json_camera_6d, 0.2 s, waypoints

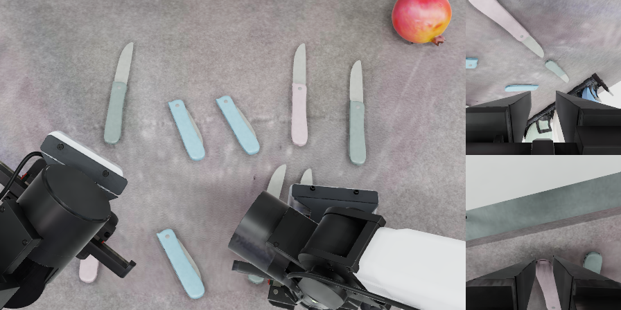R 85 153 696, 2 29 96, -98 -20 8, 19. L -158 34 646, 7 -30 95, -75 -64 -15, 26. Camera 723, 2 -41 -91
{"right": {"position": [0.085, 0.153, 0.696], "rotation": [-0.218, 0.934, -0.284, -0.976, -0.204, 0.079], "gripper": 0.019}, "left": {"position": [-0.158, 0.034, 0.646], "rotation": [-0.656, 0.704, 0.273, -0.751, -0.643, -0.148], "gripper": 0.026}}

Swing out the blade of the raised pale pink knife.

{"right": {"position": [0.088, 0.156, 0.708], "rotation": [-0.233, 0.938, -0.257, -0.972, -0.215, 0.097], "gripper": 0.000}, "left": {"position": [-0.178, 0.030, 0.654], "rotation": [-0.457, 0.879, 0.137, -0.883, -0.467, 0.043], "gripper": 0.026}}
